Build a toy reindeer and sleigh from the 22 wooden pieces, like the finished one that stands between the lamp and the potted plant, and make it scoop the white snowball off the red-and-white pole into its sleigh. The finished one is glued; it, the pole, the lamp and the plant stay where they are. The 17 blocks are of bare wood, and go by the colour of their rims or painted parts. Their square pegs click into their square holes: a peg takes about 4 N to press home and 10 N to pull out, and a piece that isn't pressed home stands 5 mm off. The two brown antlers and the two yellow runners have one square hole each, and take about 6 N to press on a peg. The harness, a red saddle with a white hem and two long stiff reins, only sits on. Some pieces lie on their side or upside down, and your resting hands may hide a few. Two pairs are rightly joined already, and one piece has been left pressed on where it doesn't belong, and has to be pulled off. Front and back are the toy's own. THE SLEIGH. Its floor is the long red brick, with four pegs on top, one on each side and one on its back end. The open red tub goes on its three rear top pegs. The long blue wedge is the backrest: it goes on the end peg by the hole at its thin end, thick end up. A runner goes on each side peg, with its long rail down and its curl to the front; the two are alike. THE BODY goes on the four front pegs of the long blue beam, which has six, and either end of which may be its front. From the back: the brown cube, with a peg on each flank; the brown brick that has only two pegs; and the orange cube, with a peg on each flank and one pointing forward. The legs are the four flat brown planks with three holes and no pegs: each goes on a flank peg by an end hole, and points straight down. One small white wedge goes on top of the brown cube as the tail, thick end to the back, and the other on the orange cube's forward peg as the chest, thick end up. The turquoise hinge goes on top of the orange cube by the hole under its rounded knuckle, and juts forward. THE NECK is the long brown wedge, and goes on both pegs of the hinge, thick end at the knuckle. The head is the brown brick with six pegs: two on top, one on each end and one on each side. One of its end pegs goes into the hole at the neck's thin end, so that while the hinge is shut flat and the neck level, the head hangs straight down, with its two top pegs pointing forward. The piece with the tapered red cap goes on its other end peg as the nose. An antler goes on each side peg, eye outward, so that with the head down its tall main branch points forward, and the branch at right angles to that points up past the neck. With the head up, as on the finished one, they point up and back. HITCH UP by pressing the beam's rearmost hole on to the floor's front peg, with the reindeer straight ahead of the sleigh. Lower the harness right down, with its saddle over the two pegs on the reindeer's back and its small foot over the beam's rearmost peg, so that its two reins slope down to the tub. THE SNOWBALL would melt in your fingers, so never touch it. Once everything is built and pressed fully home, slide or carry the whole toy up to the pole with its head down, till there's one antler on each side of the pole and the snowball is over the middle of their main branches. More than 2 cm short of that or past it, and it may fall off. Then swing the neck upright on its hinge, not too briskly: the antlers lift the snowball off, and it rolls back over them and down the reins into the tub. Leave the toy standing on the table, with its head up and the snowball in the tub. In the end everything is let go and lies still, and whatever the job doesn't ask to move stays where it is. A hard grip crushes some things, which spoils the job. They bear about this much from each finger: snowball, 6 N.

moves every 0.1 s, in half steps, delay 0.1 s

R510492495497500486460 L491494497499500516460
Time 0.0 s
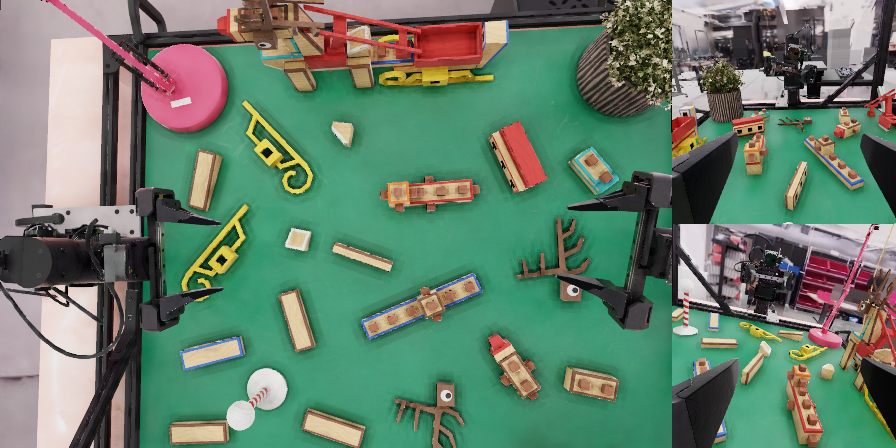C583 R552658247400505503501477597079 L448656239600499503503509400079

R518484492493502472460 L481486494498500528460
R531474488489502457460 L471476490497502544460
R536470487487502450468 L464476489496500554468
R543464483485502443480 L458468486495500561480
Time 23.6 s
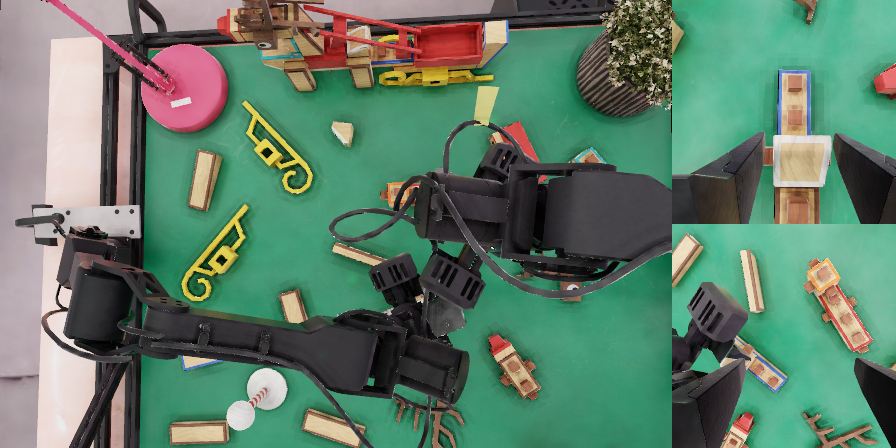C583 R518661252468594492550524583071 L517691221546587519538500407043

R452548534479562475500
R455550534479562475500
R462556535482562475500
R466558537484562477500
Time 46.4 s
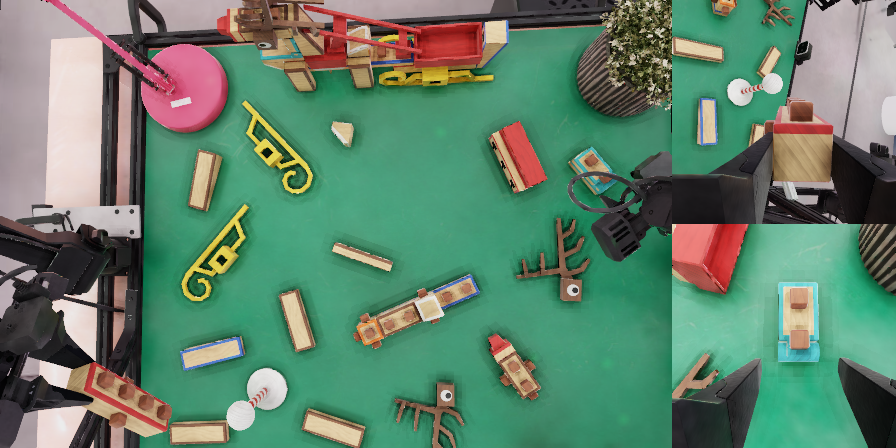C583 R581693268464587533576507564049 L423626205554570453515437424031

hold
hold
R495512509
R491524516
R489532517
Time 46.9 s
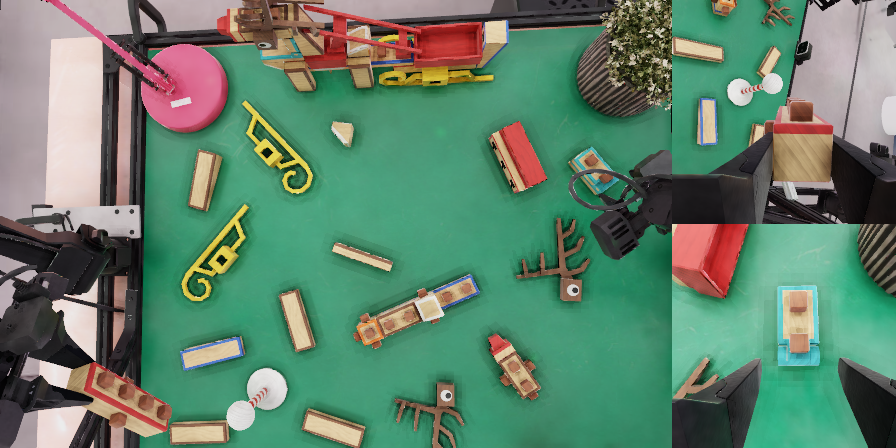C583 R580694269463586534577508564049 L423626205554570453515437424031

R489534515
R492528512
R495522509
R496514504
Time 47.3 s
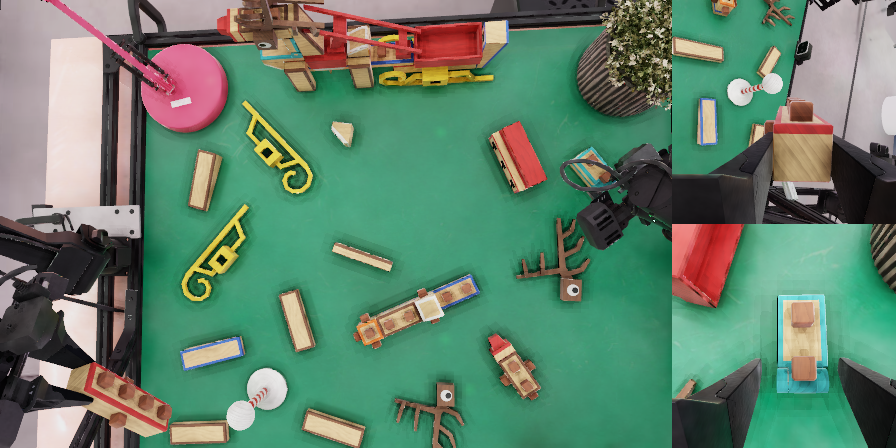C583 R577699272462586534577508564049 L423626205554570453515437424031

R499510501
R500504500500500500467
R500502500499500501467
R501502499499500499479
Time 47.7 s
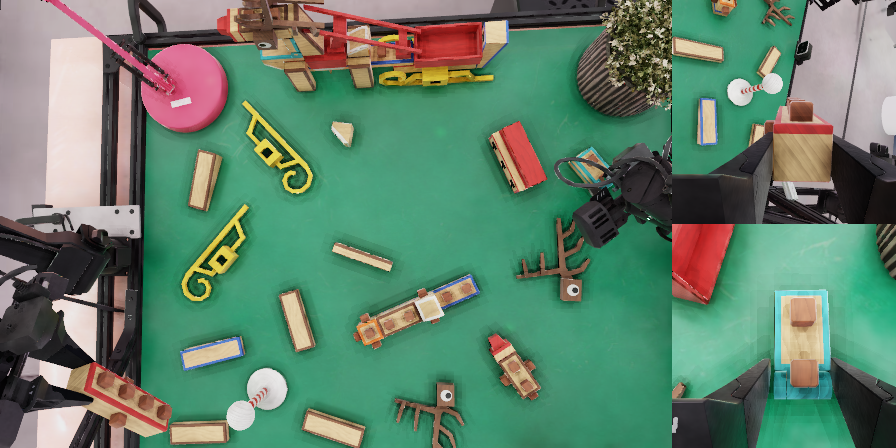C583 R577701272464587534577507564034 L423626205554570453515437424031

R501502499500500500486
R501502499500500500486
R500502500500500500486
hold
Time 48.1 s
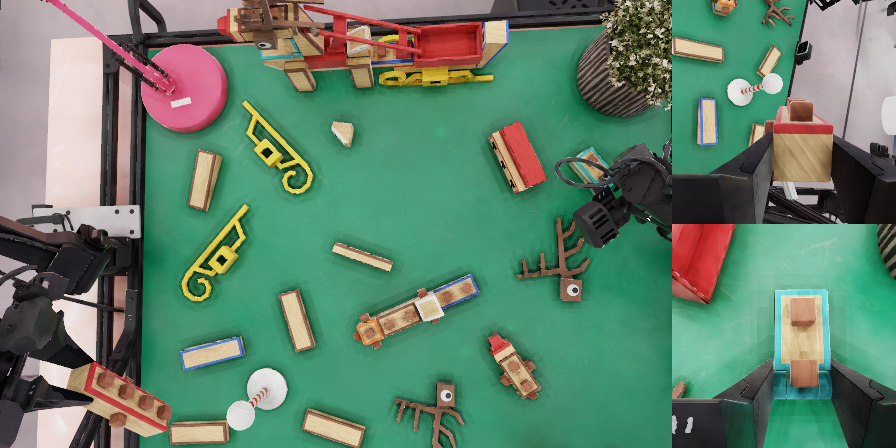C583 R577701272463587534576507564031 L423626205554570453515437424031

hold
hold
hold
R497472500
R496446502
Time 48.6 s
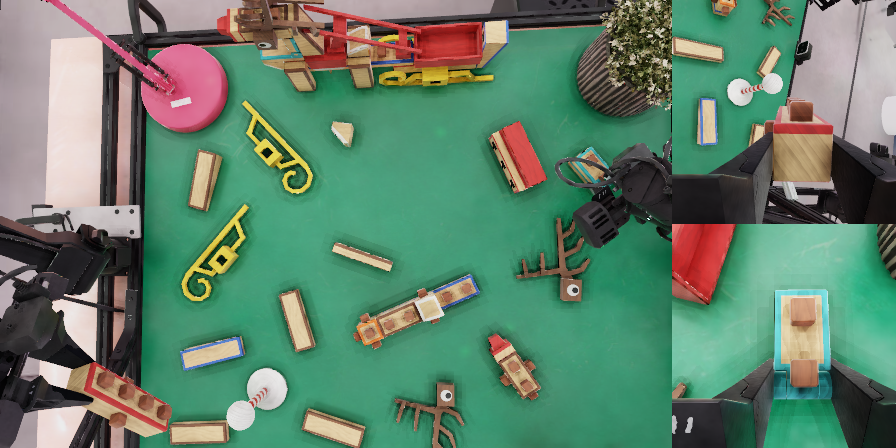C583 R577701272463587534576508564031 L423626205554570453515437424031

R467418497500488500490
R442406492499474499490
R414406483499462499490
R402418477499456499490
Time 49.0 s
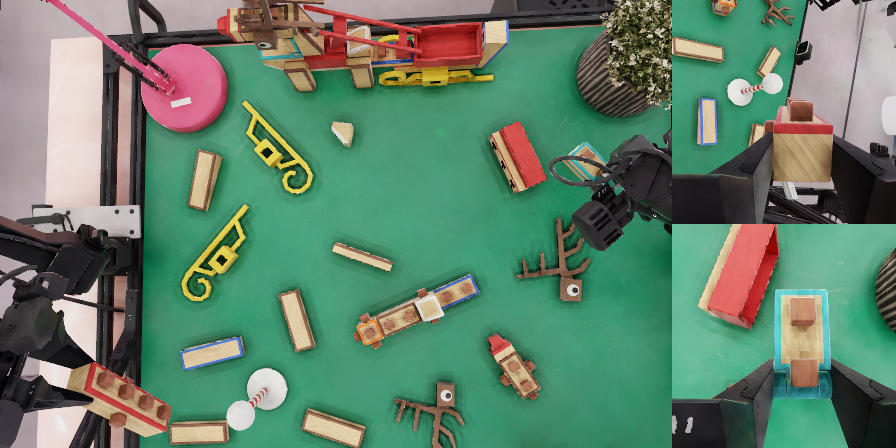C583 R570685271461588529569507572031 L423626205554570453515437424031

R388432467500454500490
R384440463500454500490
R381454452499452499490
R381464446499454499490
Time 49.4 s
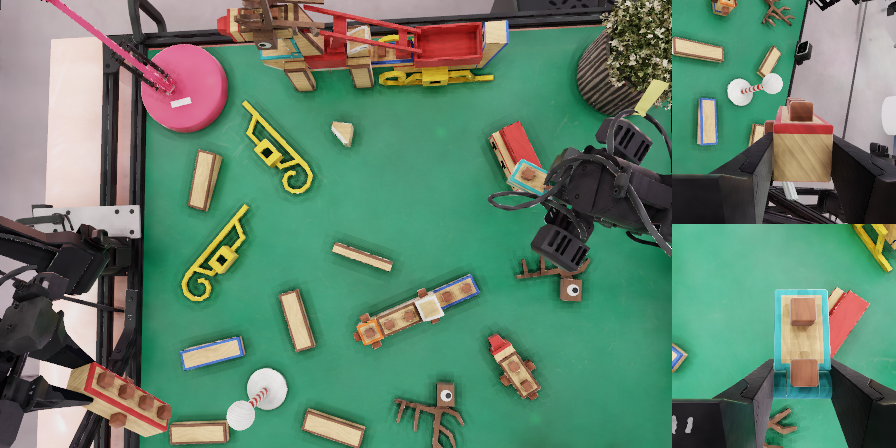C583 R548673264455588514543507590031 L423626205554570453515437424031

R383478438500454500490
R386486432499454501490
R388496423500454503490
R391500418500454503490
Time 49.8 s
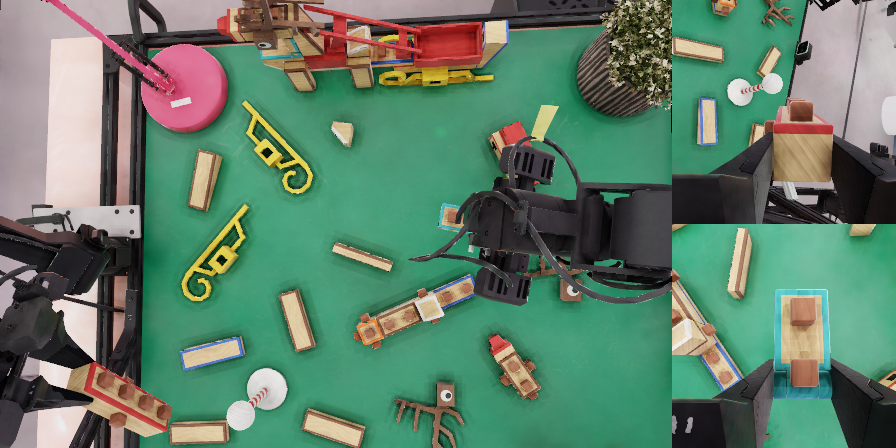C583 R525669252454589499512508599031 L423626205554570453515437424031

R399510412500458503490
R405516409500458503490
R414528404500460503490
R420532401500460503490
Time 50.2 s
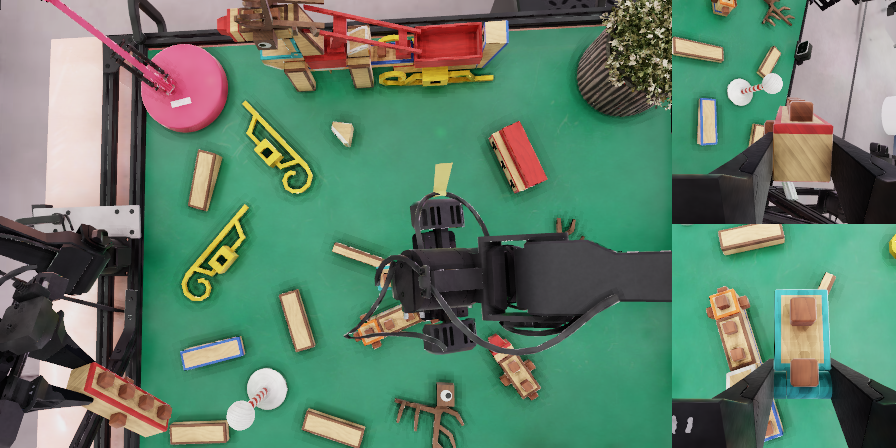C583 R505673234456588485483508598031 L423626205554570453515437424031

R435538412500466503490
R448538421500470503490
R464538442499478501490
R477538457499484501490
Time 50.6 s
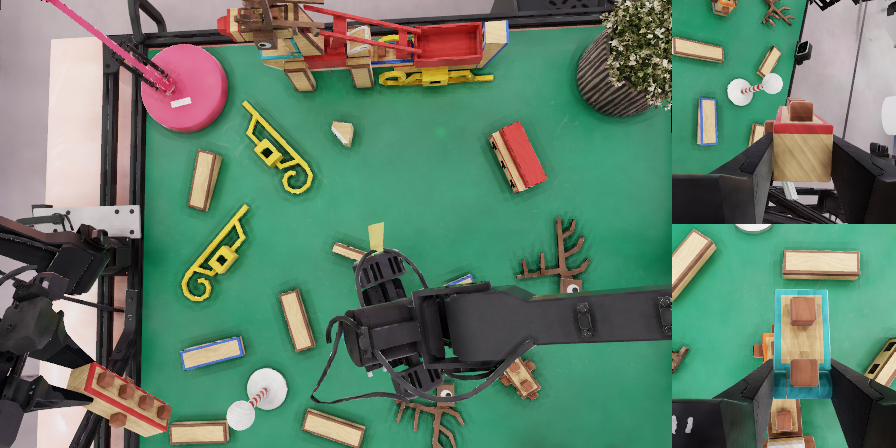C583 R493681217459588475461508592031 L423626205554570453515437424031

R489522479500492500490
R496506493
hold
hold
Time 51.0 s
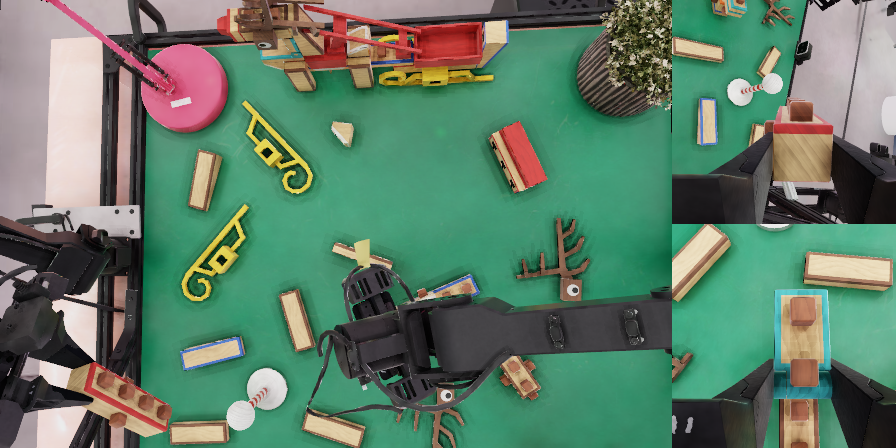C583 R492686213461588473456509589031 L423626205554570453515437424031

hold
R497500500
R497502500502500504490
R500504500
R500506500
R499506499
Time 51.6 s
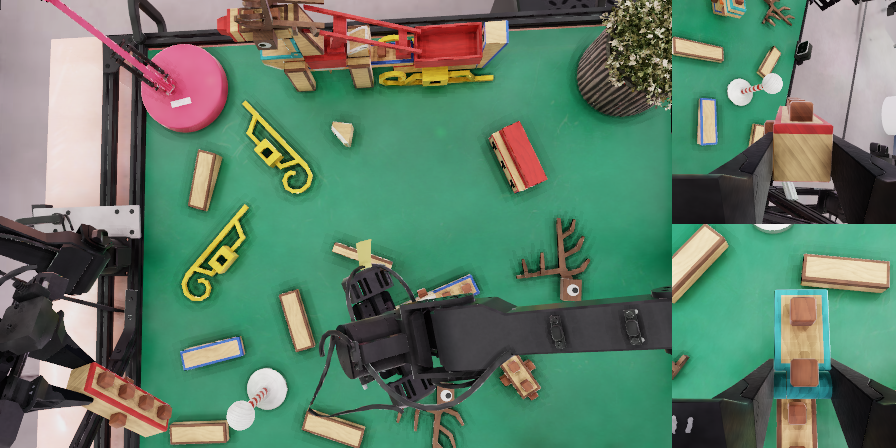C583 R491686214459587473456507590031 L423626205554570453515437424031

R499506499
R501508499
R501508499
R501510499
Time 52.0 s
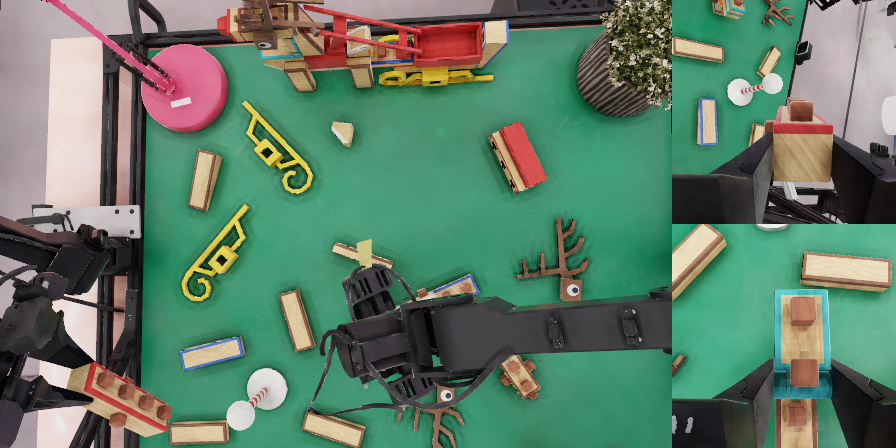C583 R491687213459587473456507590031 L423626205554570453515437424031

R501512499
R503514500500500497490
R500500500500500500490
hold
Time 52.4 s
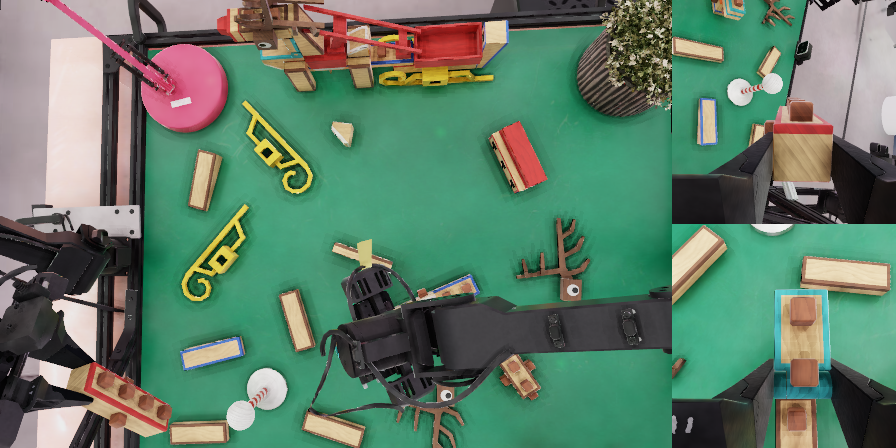C583 R491687213458586473456507590031 L423626205554570453515437424031

hold
R501504499
R500498497
R496490499499500501490
R497494497
R497496500
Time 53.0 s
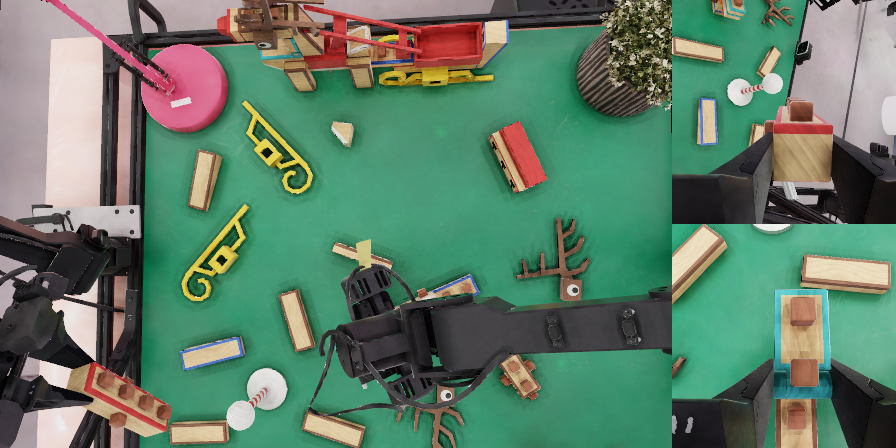C583 R490687213458587473456507590031 L423626205554570453515437424031

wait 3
R500498497
R501500499501500496490
R501502499
R501506501
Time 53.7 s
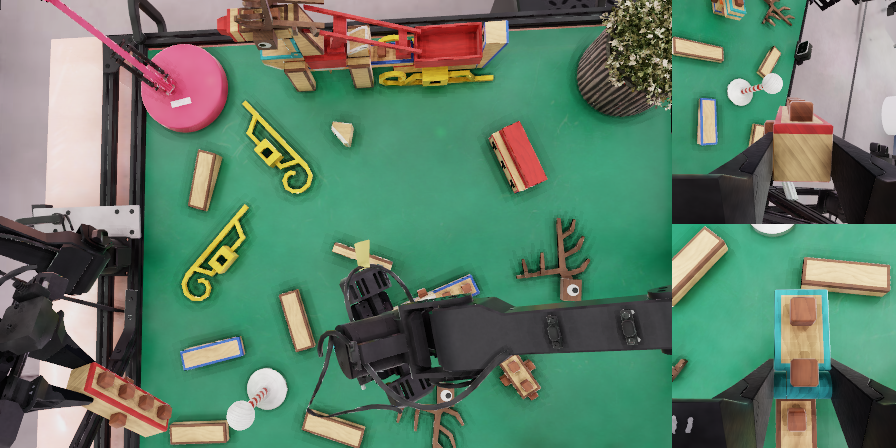C583 R490686213459587473456507590031 L423626205554570453515437424031

R501508501
R504506501
R504504498
R506504500
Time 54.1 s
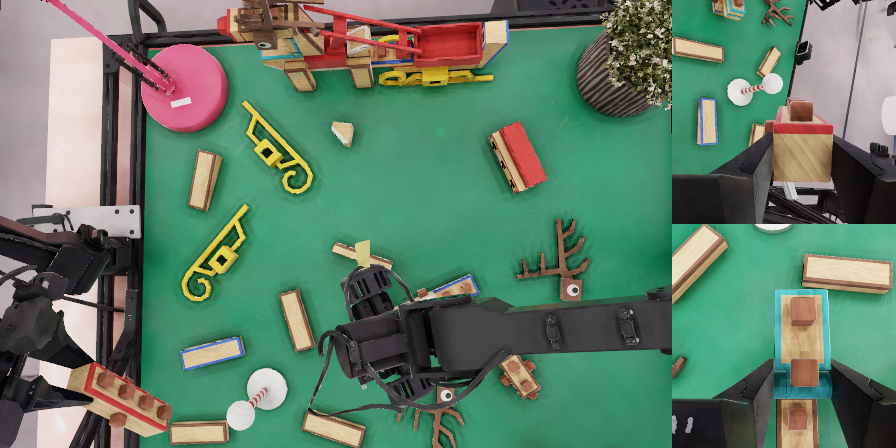C583 R491687213459587473456507589031 L423626205554570453515437424031

R506504500
R506506500
R506504500
R504500498
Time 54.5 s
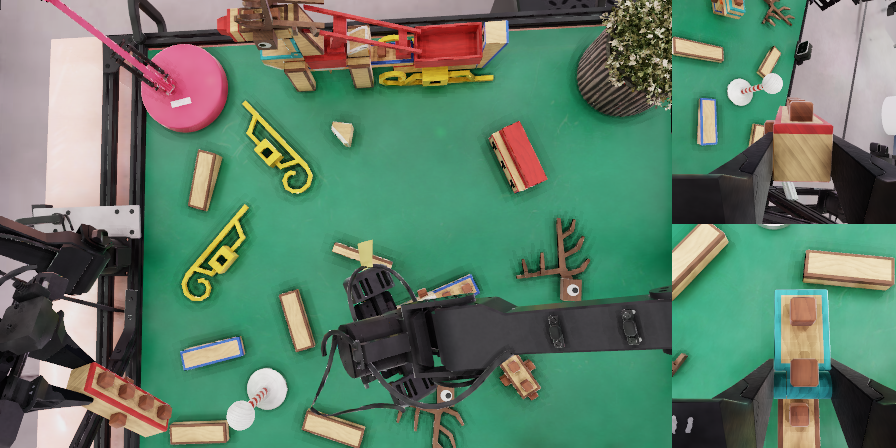C583 R492687213459587473456507589031 L423626205554570453515437424031

hold
R500502500
R497500500
R497500500
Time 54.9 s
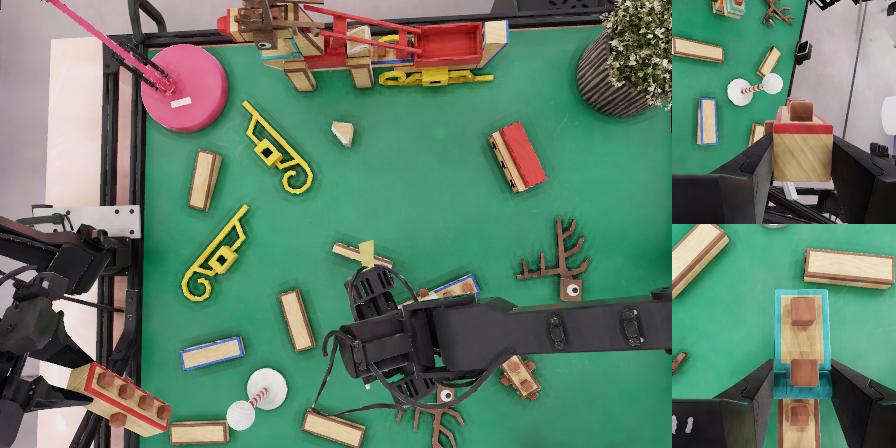C583 R492687213459587473456507589031 L423626205554570453515437424031

R497502500
R497504500
R497504500
R497502500
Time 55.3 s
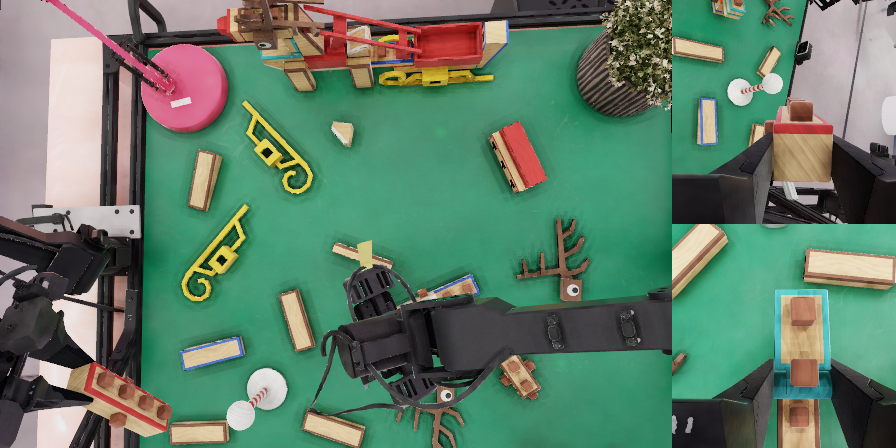C583 R491688213460587473456507589031 L423626205554570453515437424031

R499506501
R501508501
R503510500
R501512499
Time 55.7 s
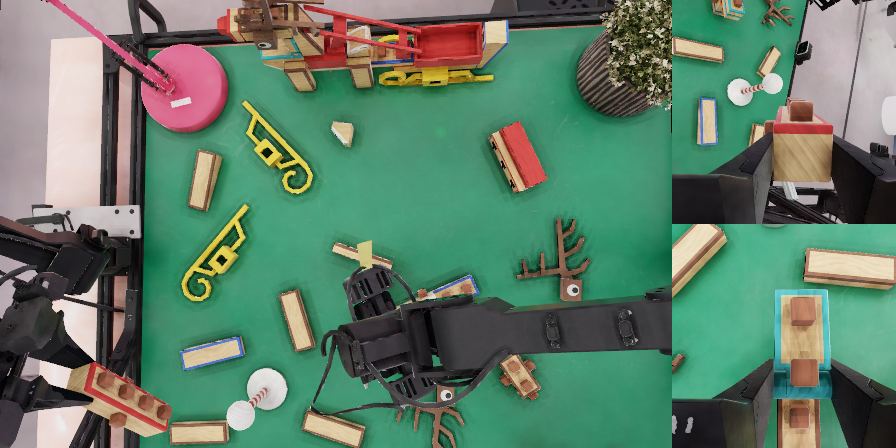C583 R491688213459587473456507589031 L423626205554570453515437424031

R503512500
R501512501
R501514501501500496490
R503514500
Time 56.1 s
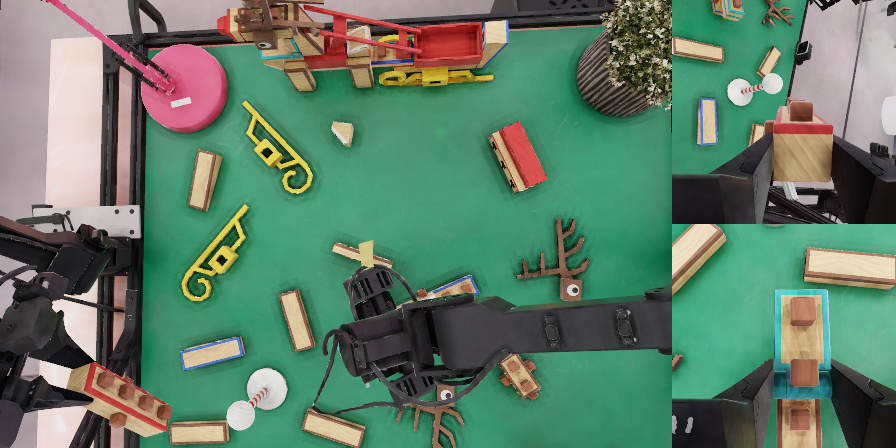C583 R491689213459587473456507589031 L423626205554570453515437424031

R504514501
R506516503
R500500500500500500490
hold
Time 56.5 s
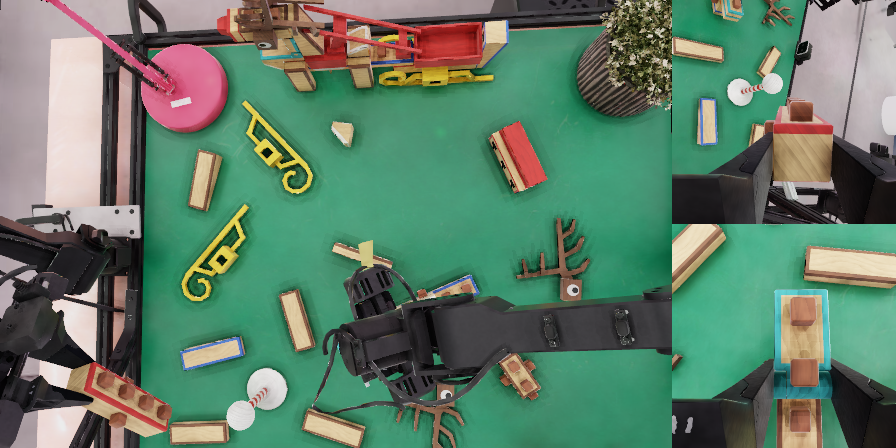C583 R491690213459587473456507589031 L423626205554570453515437424031

hold
R500504500
R499498499499500501490
R499492499
R497492500
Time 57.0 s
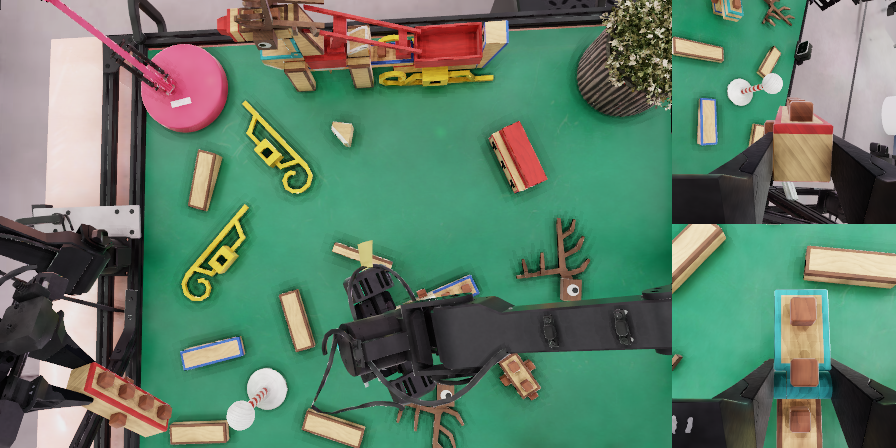C583 R491690213459587473456507589031 L423626205554570453515437424031

R497496500
R499496499
hold
R499496499
R497496500
R499496499
hold
